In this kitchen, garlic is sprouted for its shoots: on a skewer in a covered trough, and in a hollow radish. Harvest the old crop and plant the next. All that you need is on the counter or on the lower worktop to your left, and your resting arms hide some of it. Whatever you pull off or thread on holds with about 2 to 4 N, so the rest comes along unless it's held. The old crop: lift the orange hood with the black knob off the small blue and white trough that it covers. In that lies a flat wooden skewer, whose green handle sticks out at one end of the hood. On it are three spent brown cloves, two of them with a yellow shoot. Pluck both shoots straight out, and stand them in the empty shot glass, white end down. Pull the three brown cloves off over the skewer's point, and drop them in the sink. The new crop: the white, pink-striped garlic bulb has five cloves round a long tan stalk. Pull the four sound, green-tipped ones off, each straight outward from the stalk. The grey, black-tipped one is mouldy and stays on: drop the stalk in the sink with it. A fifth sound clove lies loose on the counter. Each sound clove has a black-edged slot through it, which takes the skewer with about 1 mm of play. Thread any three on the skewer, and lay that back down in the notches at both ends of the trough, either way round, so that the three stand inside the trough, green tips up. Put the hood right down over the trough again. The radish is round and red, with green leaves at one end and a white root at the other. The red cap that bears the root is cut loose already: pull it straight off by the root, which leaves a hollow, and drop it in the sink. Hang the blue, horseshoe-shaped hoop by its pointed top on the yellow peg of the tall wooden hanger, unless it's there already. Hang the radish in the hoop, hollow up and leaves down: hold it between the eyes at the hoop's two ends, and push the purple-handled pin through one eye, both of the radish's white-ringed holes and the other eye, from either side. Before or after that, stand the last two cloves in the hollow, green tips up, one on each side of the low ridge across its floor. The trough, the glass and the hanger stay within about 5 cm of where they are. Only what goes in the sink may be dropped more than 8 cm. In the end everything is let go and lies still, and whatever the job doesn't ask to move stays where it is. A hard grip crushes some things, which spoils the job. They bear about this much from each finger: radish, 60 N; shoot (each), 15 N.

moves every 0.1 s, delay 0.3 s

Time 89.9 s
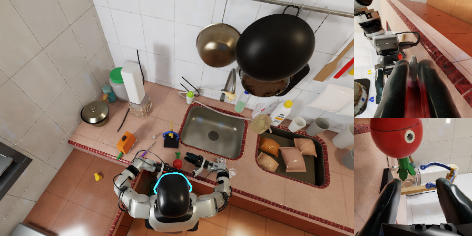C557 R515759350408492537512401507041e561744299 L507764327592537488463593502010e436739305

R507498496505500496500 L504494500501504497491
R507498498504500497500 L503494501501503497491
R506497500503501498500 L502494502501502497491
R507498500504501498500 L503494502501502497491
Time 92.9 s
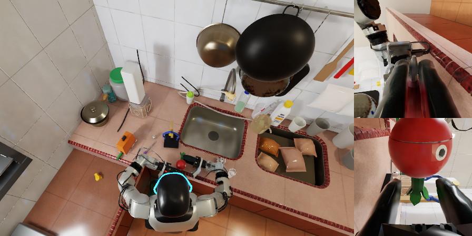C557 R511761348405497531502400496041e561744298 L510762325592532477469595510010e440739309

R493501501
R495501500
R497500499
R497500499
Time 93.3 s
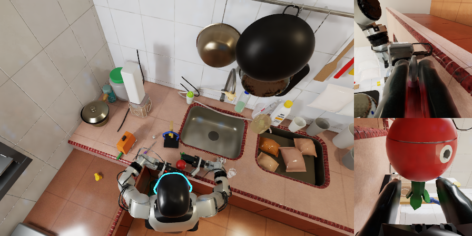C557 R509761349405495531504400496041e559745299 L510762325592532477469595510010e440739309

R497500499
R497500499
R498500499
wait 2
R499500500500499500460
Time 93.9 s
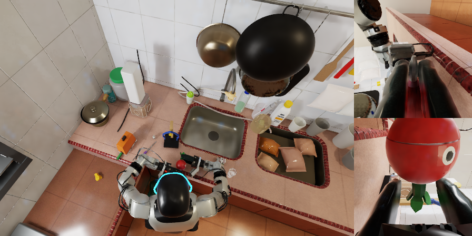C557 R509761349405495531504400496041e559745299 L510762325592532477469595510010e440739309

R499500500500500500460
R500501500499500500475
R500501500499500500485
R500501500499500500484
R500501500500500500484
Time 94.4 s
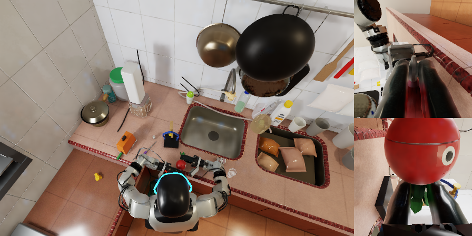C557 R508761349405495530504400496017e559745300 L510762325592533477469595510010e440739309

L499500497
L498500493
L498500488
L497500485
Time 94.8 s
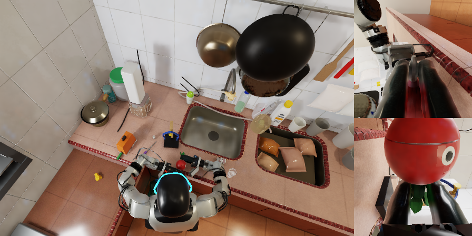C557 R508761349405495530504400496017e559745300 L510762325592533477469595510010e440739309

R502500502 L497499486
R502500502 L498499487
R501498500 L498502490
R500497499 L497503491
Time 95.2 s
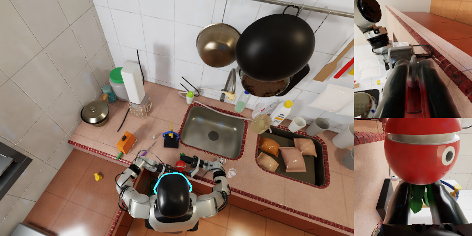C557 R508761348405495529504400497017e559745300 L509762322592532479469595510010e438739306

R499497499 L497503491
R499498499 L498502492
L498502493
L498502493
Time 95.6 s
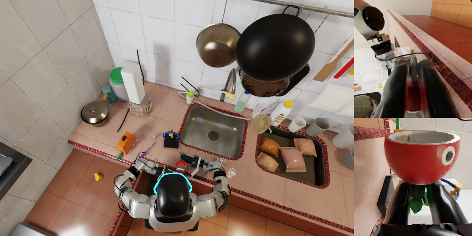C557 R508761349405496530503400496017e559745300 L509762319592531477470595511010e436740304

L498503495
L498503497
L498503499
L498504498
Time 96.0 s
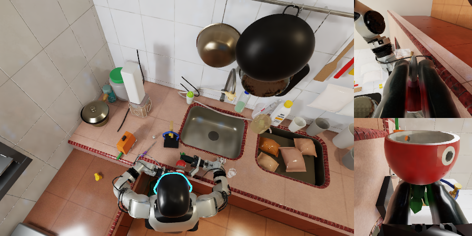C557 R508761349405495530504400496017e559745300 L509761317592531477470595511010e435740303

L498504498
L498504499
L499503499
L499503499
L499502500
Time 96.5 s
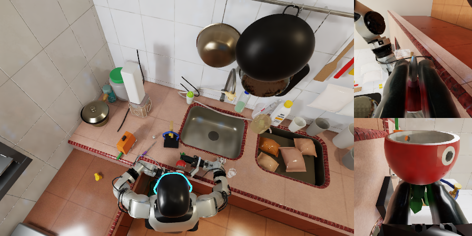C557 R508761349405495530504400496017e559745299 L509762316592531477470595510010e435740302

hold
hold
R501500502498501500490 L501495502499498500491
R501500505496502501490 L502489504497496500491
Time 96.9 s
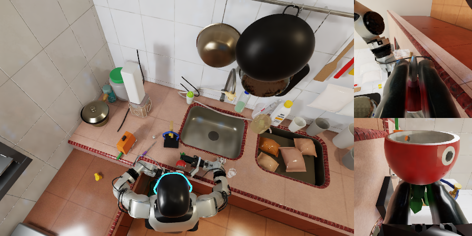C557 R508761349405495530504400496017e559745300 L508762316592532477470595510010e435740302

R502500509491504502490 L506474507492491497491
R503500513488505503490 L509464510489488496491
R503498515487506504490 L510458513487486495491
R503499515486507504490 L511457514486485494491
R502498510490505504490 L508470510489489495491
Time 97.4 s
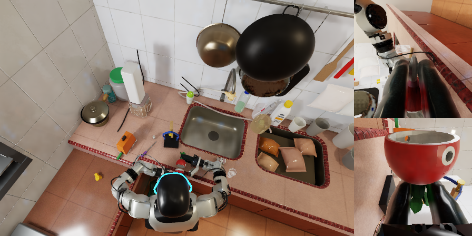C557 R508761350406496533505400503017e558745300 L509758318593532483469595504010e433738302

R501497510490505504490 L509471512489489496491
R500498510488505504490 L510467518489487496491
R499496508491504504490 L508473514491490496491
R499498507490504505490 L508474517490489496491
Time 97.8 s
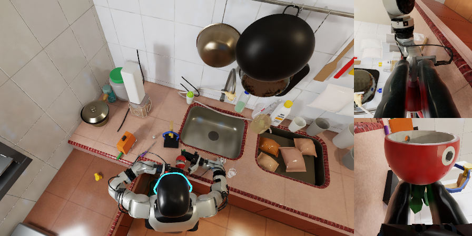C557 R509761355408498540510402517017e556746301 L512746323597525495474596486010e431735302

R498500507487505505490 L510472522489486496491
R499499506490504505490 L508477518492489497491
R497497505489504505490 L509480520491489497491
R494498504487504505490 L511478526489487496491
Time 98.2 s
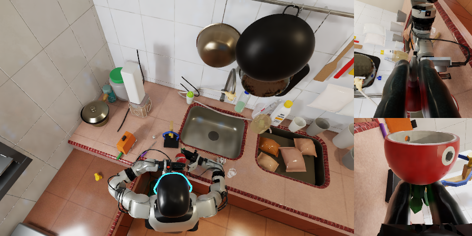C557 R508761357411500545515406530017e555747300 L514737329597522506481594472010e431733304

R494497503490503505490 L509481521492490496491
R493497503489503506490 L508485525491489497491
R491499502487504506490 L510484530490487496491
R492499501490503505490 L509487526492489497491
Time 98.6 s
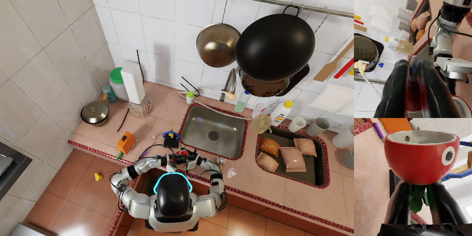C557 R508760359414502550523412542017e554749298 L518730336597519517489590458010e434732308

R490498501489502506490 L507490530491487497491
R488500500486502507490 L509489535490486496491
R490500499488501506490 L508490528493489496491
R489500499488502506490 L506493532492488497491
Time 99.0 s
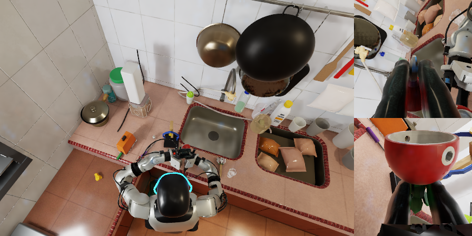C557 R506760360416503555531420552017e553751295 L521727344595519527498585447010e439732312

R487500498485502507490 L508493537490486496491
R489500498489501506490e499502496 L507493529493489497491
R489500499488500506490e499501499 L504496531493488497491
R486502499485500508490 L505497535491487496491
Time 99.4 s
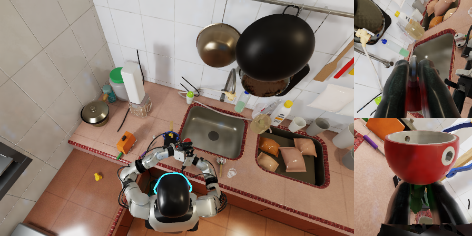C557 R503760360418505557539432562017e551753292 L524725354591519537509578438010e444732316

R484501500482501510490 L506498541489485495491
R484503499481501510490 L504500543489484495491
R485505500481501510490 L502502542489484496491
R485505501481500510490 L501503540489485496491
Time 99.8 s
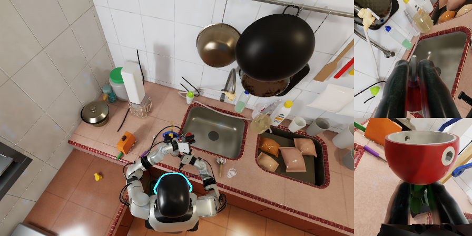C557 R501759360419507559546445570017e550754291 L527725363587520545519571432010e451731319

R485505502481499509490 L499504537489486496491
R486503502484499508490 L499504532491487496491
R489501501488499507490 L499502525494490497491
R491501501490499506490 L499500520495492498491
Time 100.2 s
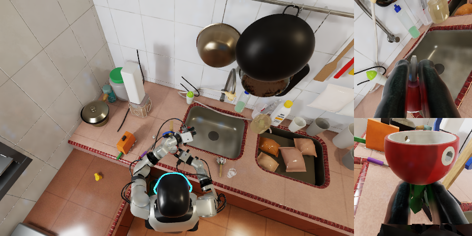C557 R496761361420512559555473579017e547755291 L528729378578525558537557426010e460729322

R492500501492498504490 L500497516497494498491
R492500501493498503490 L502496513498495498491
R492500500494498503490 L502496511499496498491
R493500500495499503490 L503495509499497498491
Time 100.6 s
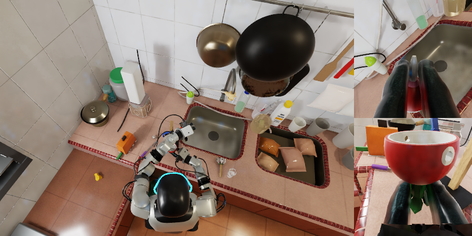C557 R494762363420514558557491582017e545755293 L527732386571530564548547426010e466727323

R494499500497498502490 L503494506
R494499500498498501490 L503493505501499499491
R494499500498498501490 L504493504501499499491
R494499499498498501490 L505493504501499499491
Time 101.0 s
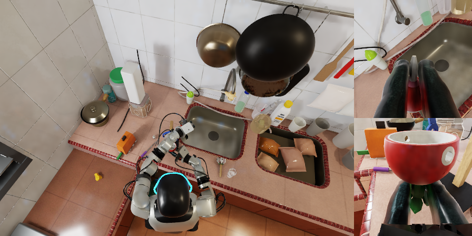C557 R493763363419516557558500582017e544755294 L527734390567531567553543427010e469726323

R493498499498498502490 L504493505501499499491
R494498499 L504492503
R494498499 L504491501
R495497499 L505491499
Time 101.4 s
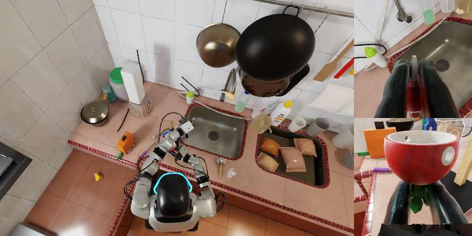C557 R493764364419517557558504581017e543755295 L526735392566532568555541427010e470725323

R495497499 L505490499503501500491
R495497498 L505490499503502500491
R495497498 L504493499
R495497498 L502497499
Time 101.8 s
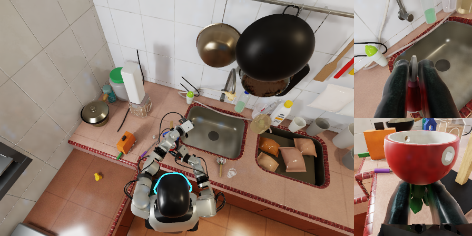C557 R492764364419517556558506581017e543755295 L526735393565532568556540427010e471724323

R496498499
R498499499
hold
L500499500500500500540
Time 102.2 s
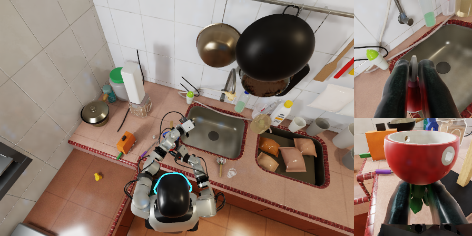C557 R492763364418516555557505582017e543755295 L527733393566531568555541427010e471723323

L500499500500500500540
L500500500500500500540
L500501500500500500533
L500501500500499500519
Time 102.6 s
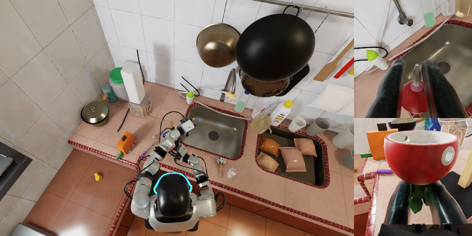C557 R491763364418516555556505583017e542755295 L527733392567531568555541427019e471723323

L500501500500499500508
hold
L499503500
L500502500
